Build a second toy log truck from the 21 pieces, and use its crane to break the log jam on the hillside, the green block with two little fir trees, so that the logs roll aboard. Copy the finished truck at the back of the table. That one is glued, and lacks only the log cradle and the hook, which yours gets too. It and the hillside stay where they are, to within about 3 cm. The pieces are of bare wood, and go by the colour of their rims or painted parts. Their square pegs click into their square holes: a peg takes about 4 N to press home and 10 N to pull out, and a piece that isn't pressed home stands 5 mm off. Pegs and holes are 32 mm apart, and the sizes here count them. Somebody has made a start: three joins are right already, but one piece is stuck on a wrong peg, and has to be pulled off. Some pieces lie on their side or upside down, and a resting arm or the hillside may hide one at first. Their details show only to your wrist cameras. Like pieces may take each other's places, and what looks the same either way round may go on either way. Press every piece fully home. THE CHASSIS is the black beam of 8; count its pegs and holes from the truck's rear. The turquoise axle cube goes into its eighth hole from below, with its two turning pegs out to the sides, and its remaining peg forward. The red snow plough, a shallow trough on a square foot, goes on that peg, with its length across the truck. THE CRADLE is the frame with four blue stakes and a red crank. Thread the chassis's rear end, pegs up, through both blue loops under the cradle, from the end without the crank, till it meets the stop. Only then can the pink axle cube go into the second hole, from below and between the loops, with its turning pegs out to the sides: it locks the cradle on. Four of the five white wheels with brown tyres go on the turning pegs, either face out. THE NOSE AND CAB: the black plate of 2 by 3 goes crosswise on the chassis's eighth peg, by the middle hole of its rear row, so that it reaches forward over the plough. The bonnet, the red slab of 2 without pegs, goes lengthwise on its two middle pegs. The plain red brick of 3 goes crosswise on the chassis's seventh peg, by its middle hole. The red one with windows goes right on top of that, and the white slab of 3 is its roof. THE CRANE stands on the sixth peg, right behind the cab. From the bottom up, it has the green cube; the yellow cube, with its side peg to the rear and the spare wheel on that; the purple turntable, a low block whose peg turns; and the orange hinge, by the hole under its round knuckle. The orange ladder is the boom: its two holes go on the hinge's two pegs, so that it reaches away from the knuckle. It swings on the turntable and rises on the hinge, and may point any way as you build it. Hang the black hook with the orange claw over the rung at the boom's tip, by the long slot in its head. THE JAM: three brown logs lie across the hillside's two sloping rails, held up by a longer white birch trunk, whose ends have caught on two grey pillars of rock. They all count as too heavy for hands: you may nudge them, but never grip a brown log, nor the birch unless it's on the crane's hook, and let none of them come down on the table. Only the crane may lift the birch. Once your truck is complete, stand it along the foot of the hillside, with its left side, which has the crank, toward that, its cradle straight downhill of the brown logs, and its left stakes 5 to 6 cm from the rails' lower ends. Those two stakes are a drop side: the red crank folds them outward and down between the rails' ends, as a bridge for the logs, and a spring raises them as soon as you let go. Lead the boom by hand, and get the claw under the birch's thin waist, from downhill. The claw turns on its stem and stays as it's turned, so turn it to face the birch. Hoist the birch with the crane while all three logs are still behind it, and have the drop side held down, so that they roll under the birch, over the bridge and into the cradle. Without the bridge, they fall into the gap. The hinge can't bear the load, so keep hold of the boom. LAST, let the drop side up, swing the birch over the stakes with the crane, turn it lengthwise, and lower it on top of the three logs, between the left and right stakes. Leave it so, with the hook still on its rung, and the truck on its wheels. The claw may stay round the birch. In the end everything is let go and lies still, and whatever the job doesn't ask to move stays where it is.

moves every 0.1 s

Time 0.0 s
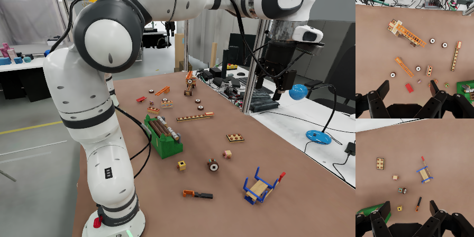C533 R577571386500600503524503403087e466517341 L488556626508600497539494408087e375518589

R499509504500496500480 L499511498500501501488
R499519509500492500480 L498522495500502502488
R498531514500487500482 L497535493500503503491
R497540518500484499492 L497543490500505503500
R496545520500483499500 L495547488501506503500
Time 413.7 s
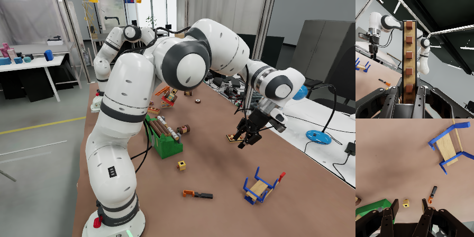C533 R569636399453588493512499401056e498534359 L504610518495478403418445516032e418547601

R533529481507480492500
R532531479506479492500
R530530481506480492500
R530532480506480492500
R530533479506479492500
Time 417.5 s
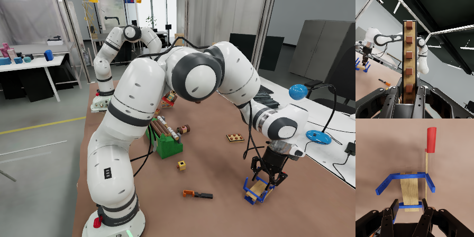C533 R589669369478596482562500421056e506539356 L504610518495478403418445516032e418547601

R503522503502497498500
R504517504502498498500
R504515504502498498500
R504513504502498498500
R504513504502498498500
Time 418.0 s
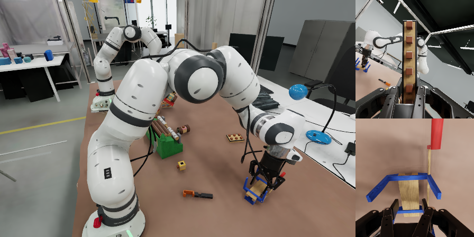C533 R588673369478596482562499422056e507540356 L504610518495478403418445516032e418547601

R504514504502498498500
R505512504502498498500
R505512504502498498500
R505511504503498498500
R506509505503498498500
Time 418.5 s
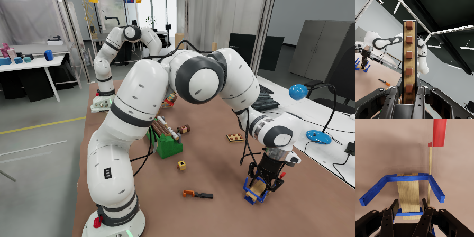C533 R588675368478596482562499422056e508541357 L504610518495478403418445516032e418547601

R506508505502498499500
R506507506502498499500
R506506506502498499500
R506506506502498499500
R506506506502498499500
R506506506502498499500
R506506506502498499500
R506506506502498499500
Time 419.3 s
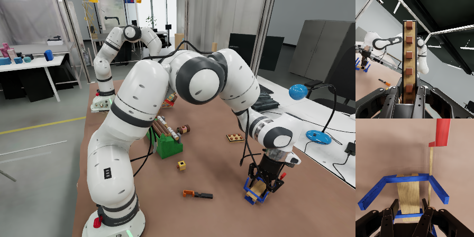C533 R588676368479596482563499422056e508541357 L504610518495478403418445516032e418547601

R505505506
R504503506
R503501506
R503500506
R503499506
R503499506
R503499506
R503499506
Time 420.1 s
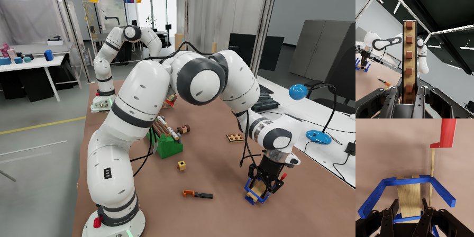C533 R588677368479596482563499423056e508542357 L504610518495478403418445516032e418547601

R503499506
R503500505
R502500504
R501501503
R500501502
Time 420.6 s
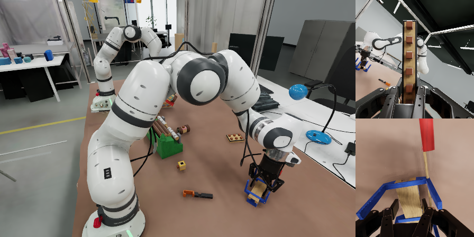C533 R589677369479596483563500423056e508542357 L504610518495478403418445516032e418547601

hold
hold
R500501501501500500460 L498502499504500501490
R500501501501500500460 L497504499508501502490
R500498501500500500460 L495507498515501504490
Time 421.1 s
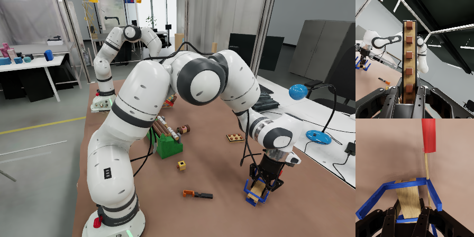C533 R589677369479596483564500423045e508542357 L503612518494480402418444516032e417546601

R500495500500500500460 L494509497522501505490
R500488500500500500460 L492509496526501506490
R499481500500500500460 L489509495529501506490
R498471500 L486510495530501506490
R496461499 L485512497530500506490
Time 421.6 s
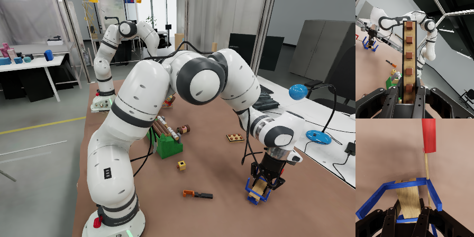C533 R591675370481597484564500423044e508541357 L501615516491504401422437505032e413540597

R494454498 L485513499530500506490
R493451497 L485513500529500506490
R486460504498504502490 L486513501529500506490
R480470512496507502490 L487513501529499506490
R473479523494512502490 L488511502527499505490
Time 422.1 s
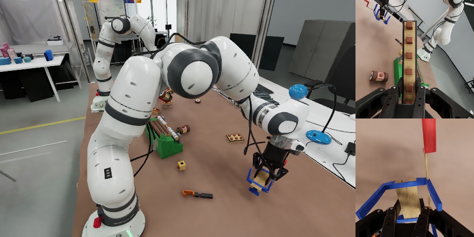C533 R590662373480597484561500421044e503536356 L497621515485539409428433483032e405532589

R468484532492516502490 L489510502525499504490
R468485531492517502490 L490508503521499503490
R468484532492518502490 L491507504520498503490
R469482531492519502490 L492508504520498503490
R472481527492519502490 L493507504519499503490
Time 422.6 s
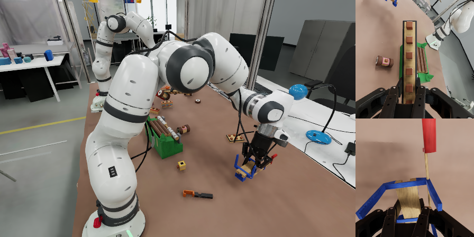C533 R580660387474595481546495411044e500536361 L494625514480559422431435468032e402529585

R471481529492519502490 L493506502519499503490
R470481531492520502490 L494505502520499503490
R472482529492519502490 L496504502518499502490
R471482530492519502490 L497503501518499502490
R471482531491519502490 L497503501519499502490
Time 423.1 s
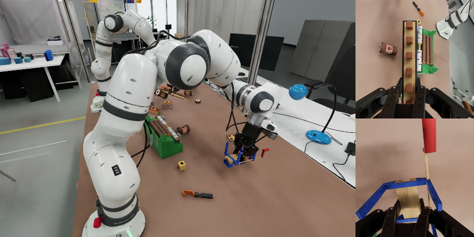C533 R571656400468593480527489404044e498536365 L490628514475574438434440456032e401529581

R473484529491518502490 L498503502518499502490
R472485531491519502490 L499502501515499501490
R472486533491520502490 L500501501513499501490
R475487531491518502490 L501500502510499500490
R475488532491518503490 L501500502508500500490
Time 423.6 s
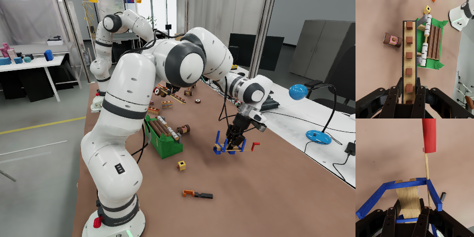C533 R561652413462591480507482402044e495536369 L488630514472583451435447446032e400529579

R474488533490519503490 L501499501507500500490
R476489531491518503490 L501499501506500501490
R475489532490519502490 L502498500504500501490
R475488534490519502490 L502498500
R476489531490518502490 L502498501
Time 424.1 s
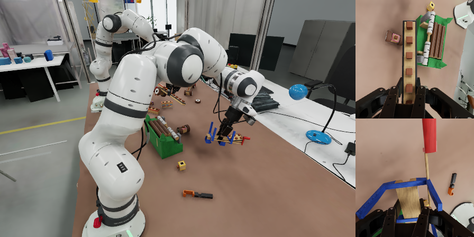C533 R553649425457588482489475404044e495538373 L488631514473585455435449444032e401529578

R475488532490518502490 L501498501
R474488533490519503490 L501497501
R476489531491518503490 L500497500
R476488532490519503490 L500497500
R475488533490519503490 L500497500
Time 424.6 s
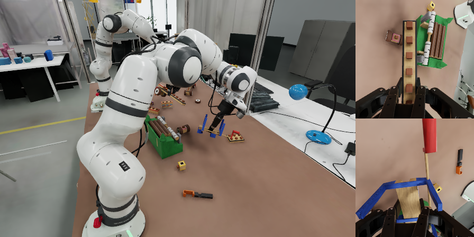C533 R543645440451586485469466411044e494541377 L489631514472585455435449443032e401529578

R476489531490518502490 L500497500
R475488533490518502490 L500497500
R474488534489519503490 L501497500
R475488531490518503490 L501498500
R476489531490517503490
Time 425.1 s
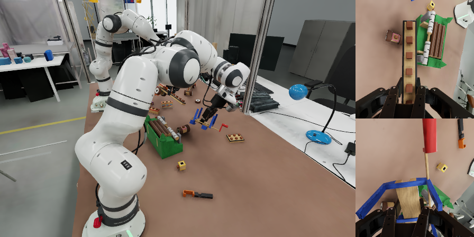C533 R535642453446584489453459421044e493543381 L489630514472585456435449443032e401529577

R478490529490516502490
R480490526491515502490
R482491521492513502490
R485491517492512502490
R487492512493510502490
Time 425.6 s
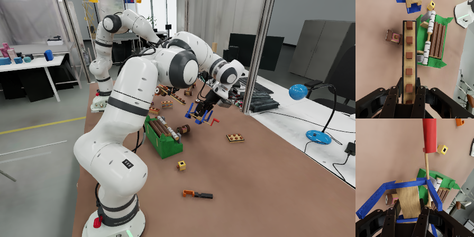C533 R528640463444582492442454433044e491545384 L489630515472585456435449443032e401529577

R489493510494509502490
R491494507494507502490
R491494506494506502490
R492495505495506502490
R491495506495506502490
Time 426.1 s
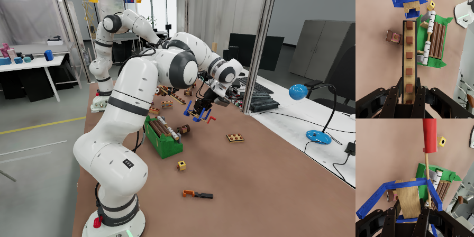C533 R525639468443582494438452438044e491546386 L489630514472585456435449443032e401529577

R491495505495506502490
R493495503495505502490
R494496501496503501490
R496496499496502501490
R496496498496502501490
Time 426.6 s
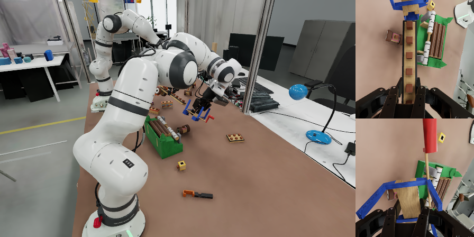C533 R524638469442581495436451441044e491546386 L489630514472585456435449443032e401529577

R497496497496502501490
R496497497496502502490
R496497496496502502490
R496497497496502502490
R497496497496502501490
R497496497496502501490
R497495497496502501490
R496496496496502501490
R496496496496502501490
R496496496496502502490
R496496496496502502490 L497504494500498500490
R496496496496502501490 L495507488501495501490
R497496496496502501490 L492512482501493501490
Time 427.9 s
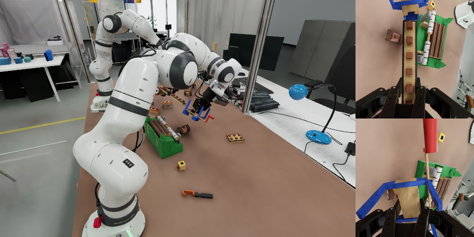C533 R524638470442581494436451441044e491546386 L488630513471585456437449442032e401529577

R497496496497502501490 L492515479501492501490
R497496496497502501490 L493515480500492500490
R497496496497502501490 L495513482500493500490
R497496496497502501490 L496511484499493499490
R497496496497502501490 L497508486498493499490
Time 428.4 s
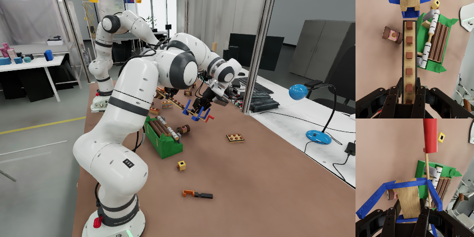C533 R524638470442581494436450441044e491546386 L485634508472586458441450437032e401529575

R497496496497502501490 L498507487498494499490
R497497497497501501490 L498506488498495499490
R499497498 L500504488497495499490
R499498499 L502503488497496499490
L503503489497496498490
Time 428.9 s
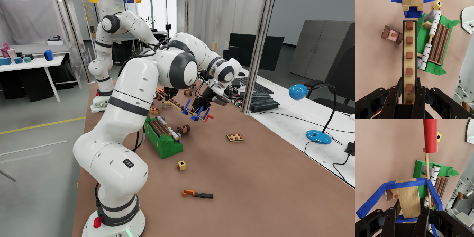C533 R523638469441581493436448443044e491546386 L485636507472586458443450435032e401529574

L504503489497497498490
L505503489497497498490
L504502489497497499490
L504502489497497499490
L504501490497497499490
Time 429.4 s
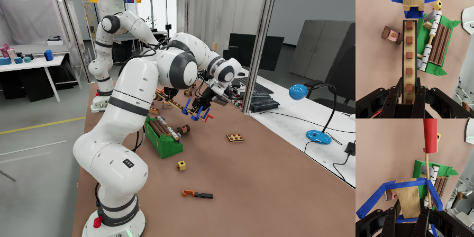C533 R523637469441580493436448443044e491546386 L485636506473586458444450434032e401529574

L505501490497498498490
L505500490497498498490
L505500491497498498490
L505500491497498498490
L505501491497498498490
L505501491497498498490
L505501491497498498490
L505501491497498498490
L505501491497498498490
L503500492497498499490
